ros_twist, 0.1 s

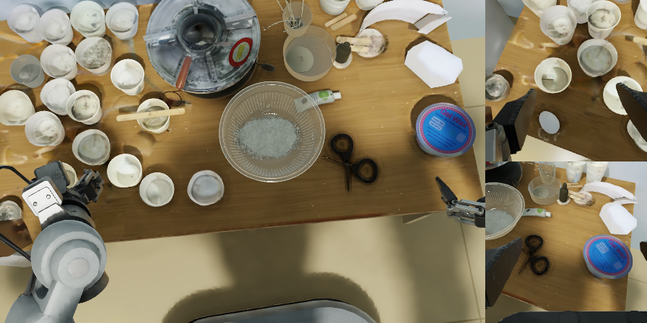R 296 -342 270, 77 20 -60, 27 -96 2, 100. L 369 323 190, 49 20 -85, 35 -94 -2, 71. Camera 149 41 1237, 20 -3 -98, -13 -99 0

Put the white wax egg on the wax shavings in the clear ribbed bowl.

right_twist: {linear: {x: 0.000, y: 0.000, z: 0.000}, angular: {x: 0.00, y: 0.00, z: 0.00}}
right_gripper: {position: 0.100}
left_twist: {linear: {x: -0.052, y: 0.040, z: -0.081}, angular: {x: 0.09, y: 0.41, z: 0.64}}
left_gripper: {position: 0.060}
